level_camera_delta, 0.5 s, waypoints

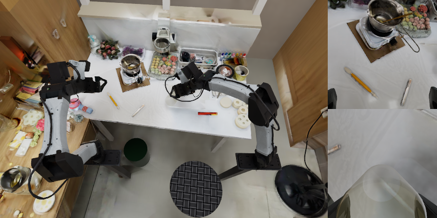R 51 826 523, -56 81 17, 77 42 49, 66. L -323 665 489, 33 65 68, 94 -25 -22, 92. Camera 933, -2 89 46, 100 2 0

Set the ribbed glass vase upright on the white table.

R491442526497501554489 L559493523548520468499
